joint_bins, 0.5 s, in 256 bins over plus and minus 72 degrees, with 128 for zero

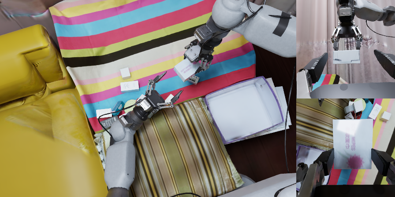R joints 32 63 -62 71 23 -25 -82, 537 -18 309, -8 28 -96, 95 31 2, 65. L joints 40 -56 13 -68 -73 -38 67, 501 60 307, 31 -83 47, -94 -34 1, 87. Camera 196 259 1363, 25 -8 -97, -32 -95 0

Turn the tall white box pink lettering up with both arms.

111 130 121 123 144 108 166 128 136 167 124 92 152 166 89 190
